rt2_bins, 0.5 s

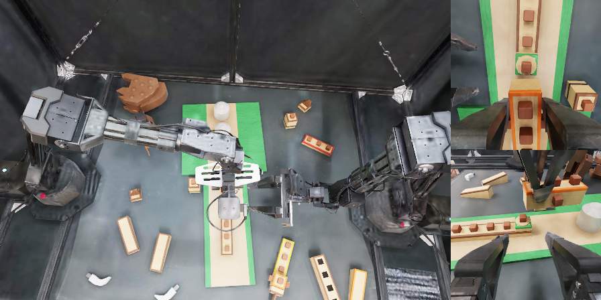R -7 -81 65, -1 98 -22, 100 1 0, 47. L 9 -9 99, 0 1 -100, -14 99 1, 31. Camera -260 -17 867, 44 2 -90, 8 -100 1

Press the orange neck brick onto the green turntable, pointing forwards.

0 128 128 128 128 127 127 60 128 128 127 128 128 128 255
